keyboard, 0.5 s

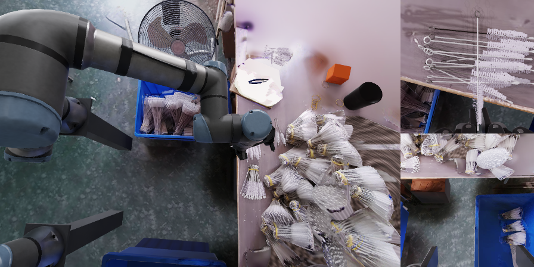R -197 413 -299, 45 89 -1, -2 0 -100, 87. L 136 798 138, -1 100 0, 24 0 -97, 10. Camera 1493, 0 97 23, 100 0 0

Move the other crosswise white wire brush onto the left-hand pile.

L> r29 x10
